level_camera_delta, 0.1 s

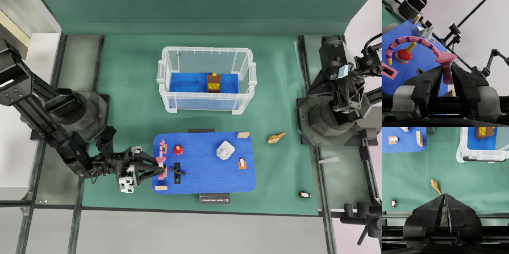R 302 562 268, -43 91 1, 1 0 100, 0. L -96 658 92, 100 1 3, 3 -71 -71, 11. Camera 873, -1 95 30, 100 1 0

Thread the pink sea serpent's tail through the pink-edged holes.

R500500500500500500500 L498505502500500501489
